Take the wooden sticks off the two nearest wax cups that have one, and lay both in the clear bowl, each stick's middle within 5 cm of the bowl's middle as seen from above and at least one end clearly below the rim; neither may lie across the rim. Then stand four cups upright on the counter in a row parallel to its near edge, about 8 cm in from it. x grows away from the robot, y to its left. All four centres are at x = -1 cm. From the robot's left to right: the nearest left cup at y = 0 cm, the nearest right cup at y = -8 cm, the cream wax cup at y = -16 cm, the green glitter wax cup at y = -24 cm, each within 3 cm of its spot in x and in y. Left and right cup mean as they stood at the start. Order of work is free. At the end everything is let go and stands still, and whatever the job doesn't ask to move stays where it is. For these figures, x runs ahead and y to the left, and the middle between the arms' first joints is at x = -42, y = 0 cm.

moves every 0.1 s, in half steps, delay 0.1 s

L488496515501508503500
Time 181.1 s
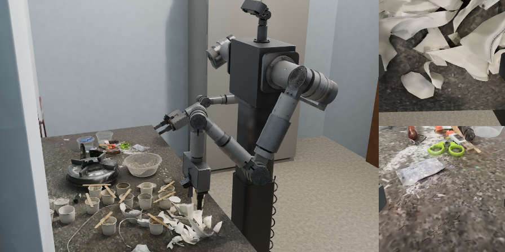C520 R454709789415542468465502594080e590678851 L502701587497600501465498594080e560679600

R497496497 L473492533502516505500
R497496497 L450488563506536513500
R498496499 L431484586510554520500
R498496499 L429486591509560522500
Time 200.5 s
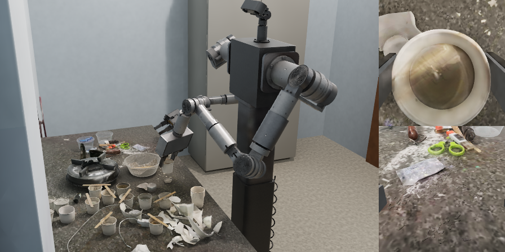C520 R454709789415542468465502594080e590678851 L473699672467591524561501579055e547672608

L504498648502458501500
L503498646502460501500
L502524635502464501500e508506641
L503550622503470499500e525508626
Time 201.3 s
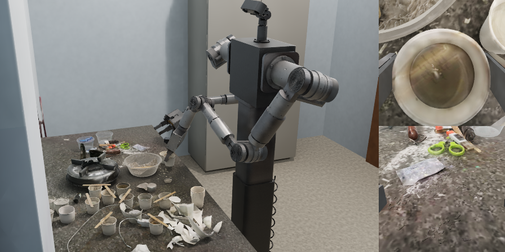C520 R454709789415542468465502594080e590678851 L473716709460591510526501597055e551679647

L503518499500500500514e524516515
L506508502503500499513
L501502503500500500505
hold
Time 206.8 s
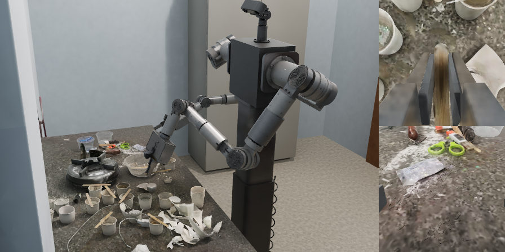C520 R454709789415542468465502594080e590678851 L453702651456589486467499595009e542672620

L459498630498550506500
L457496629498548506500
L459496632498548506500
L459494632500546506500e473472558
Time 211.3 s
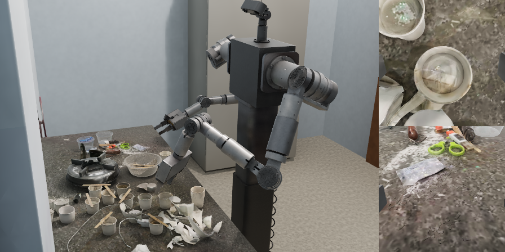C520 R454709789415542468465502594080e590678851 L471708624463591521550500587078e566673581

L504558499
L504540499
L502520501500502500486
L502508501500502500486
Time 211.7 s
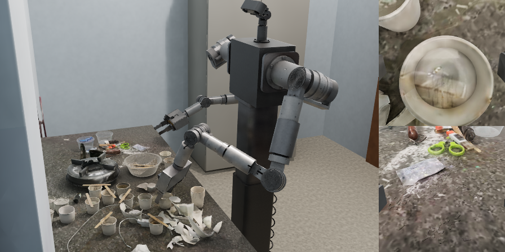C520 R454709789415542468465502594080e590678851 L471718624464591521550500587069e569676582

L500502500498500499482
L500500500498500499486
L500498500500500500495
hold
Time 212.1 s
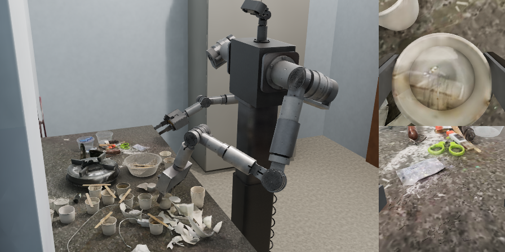C520 R454709789415542468465502594080e590678851 L471718624464591520550501586055e569676582

hold
L500500500500500500506
L500484500
L500466500
L500430513
L501400522
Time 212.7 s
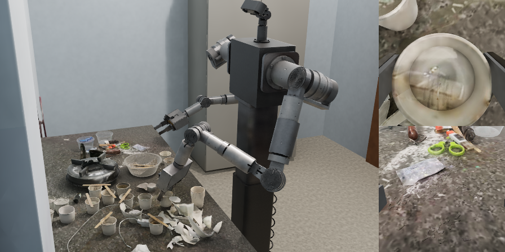C520 R454709789415542468465502594080e590678851 L473712625465592520550500587055e566674583

L501416566
L504448608
L509478633
L512492636
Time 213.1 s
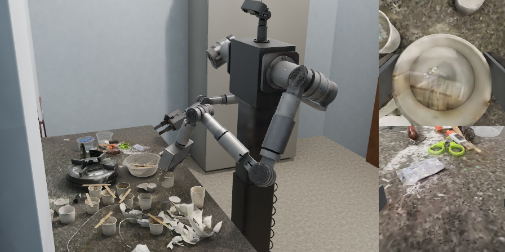C520 R454709789415542468465502594080e590678851 L474700642464591520549501587055e558673591

L514498637
L516498638e473528616
L516498638e480528625
L516500644
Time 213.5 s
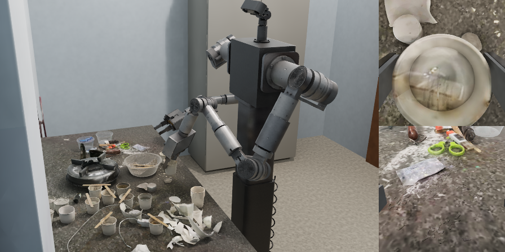C520 R454709789415542468465502594080e590678851 L476699665463591519550502587055e552677607

L516528627
L515556612
L512576562e542536555
L506582524e554540534
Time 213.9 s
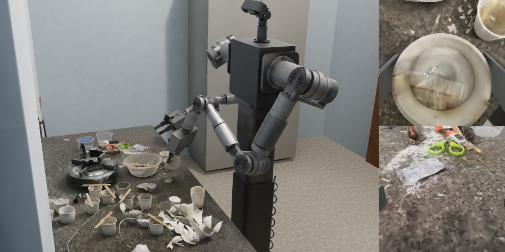C520 R454709789415542468465502594080e590678851 L478709690463591520551502586055e553682624

L509564505
L508540501
L503518499500500500514
L501508498500500500513e515510523
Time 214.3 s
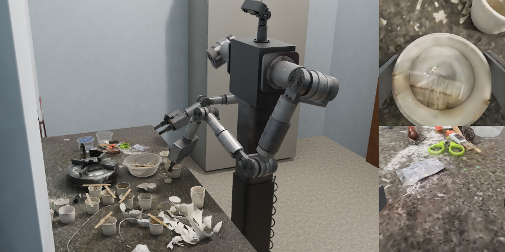C520 R454709789415542468465502594080e590678851 L479718690464591520550501587063e559686628

Le513508524
L502500505
hold
hold
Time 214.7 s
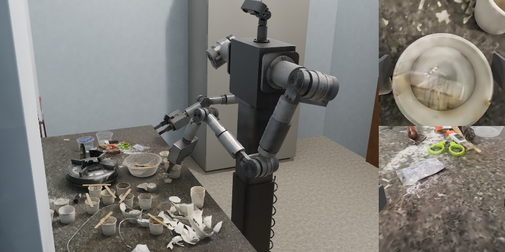C520 R454709789415542468465502594080e590678851 L479718690463591520550501586068e560687630

hold
L500482500
L499464502
L492428487501500503500
L486400469502500505500
L468416431507500511500
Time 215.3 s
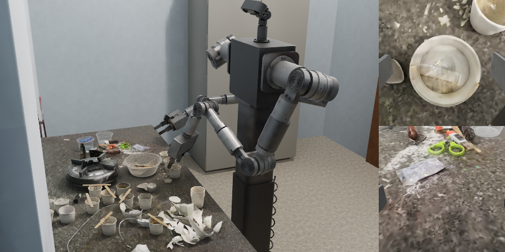C520 R454709789415542468465502594080e590678851 L479709688464591521550500586068e558685629

L456444399509500516500
L455478373508498518505
L456494369510498519505
L457504365510496519505
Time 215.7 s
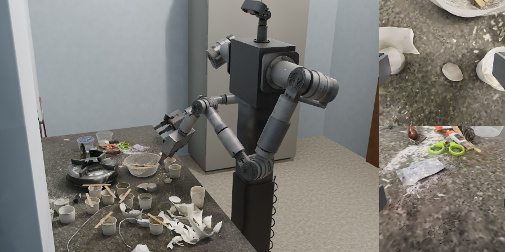C520 R454709789415542468465502594080e590678851 L470698669454584528551500586072e559684616

L457506365508496518500
L459506366509498516500
L459504366509498516500
L460514369506496513500
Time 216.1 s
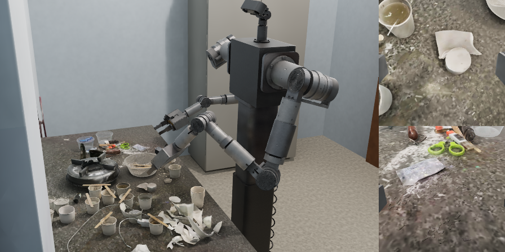C520 R454709789415542468465502594080e590678851 L460697640441573535551500586075e570684597

L462524376505496510500
L475530416502498505500
L490534452
L495520483
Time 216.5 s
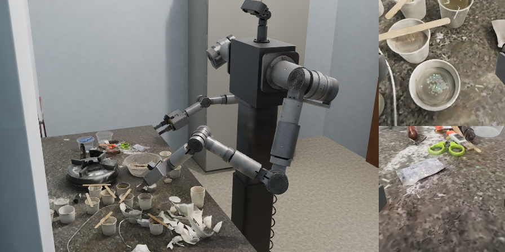C520 R454709789415542468465502594080e590678851 L455702623438569536550500586075e575682589

L498506493
hold
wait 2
L492512504
L483524507
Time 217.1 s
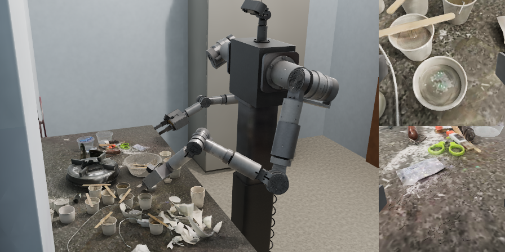C520 R454709789415542468465502594080e590678851 L454705622438569536550500586075e575682589

L483550507
L487570508
L494558506
L501542504
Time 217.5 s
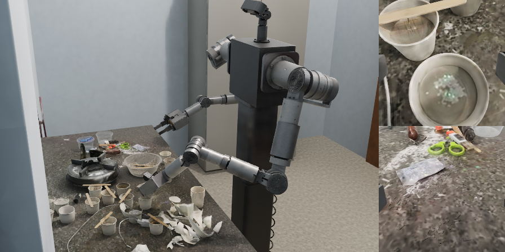C520 R454709789415542468465502594080e590678851 L450716623438569536550500586075e575684591

L502520501500500500489
L502508501500500500489
L500500500500500500482
L500500500500500500486
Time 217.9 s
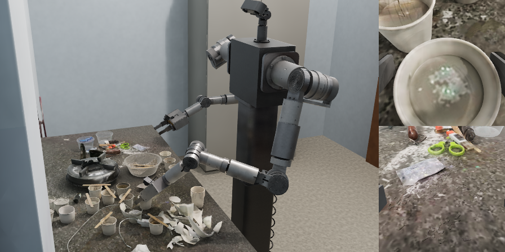C520 R454709789415542468465502594080e590678851 L450718623437569536550500586060e576684592

L500500500500500500495
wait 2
L500500500500500500506
L500482500
L502464501
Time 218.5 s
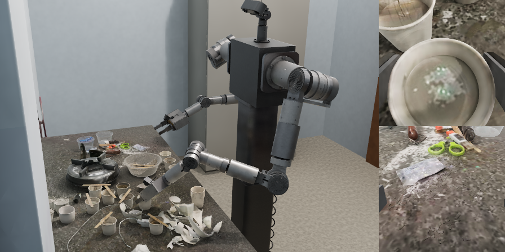C520 R454709789415542468465502594080e590678851 L451718623438569536550500586055e576684592

L499426515
L499398527502504501500
L499418572501508503500
L501452609499510502500
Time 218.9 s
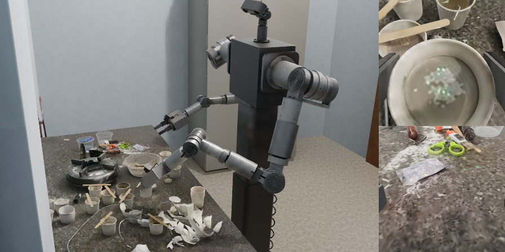C520 R454709789415542468465502594080e590678851 L451701629438569537552501586055e571683593

L506480636499512502500
L507490639501514503500
L510498642502516501500
L509498639503514499500e474512578
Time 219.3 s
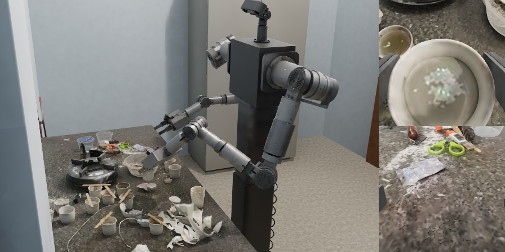C520 R454709789415542468465502594080e590678851 L452699657441569543560501580055e565684604

L508498641503514499500e471508579
L508496641502516501500
L509496639500516500500
L509496639500516500500
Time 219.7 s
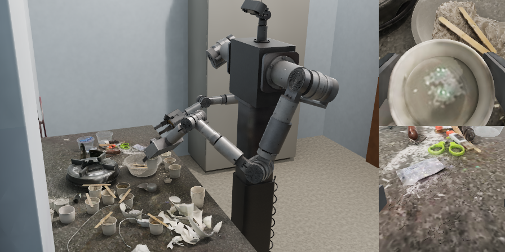C520 R454709789415542468465502594080e590678851 L454699681446569548567501574055e560685617

L509496639502516501500e465484551
L508496637502514501500e463480548
L507498634500514500500
L508496637500514500500
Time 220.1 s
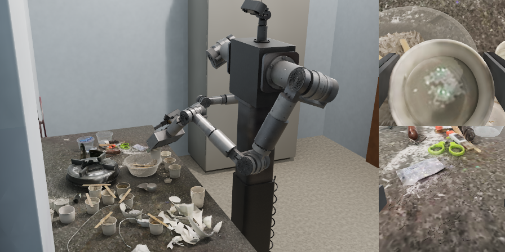C520 R454709789415542468465502594080e590678851 L456701713453570554575500566055e553682631

L510494638500514500500
L509494639502514501500
L509520629502512501500e476472560
L509548616500510500500e461462524
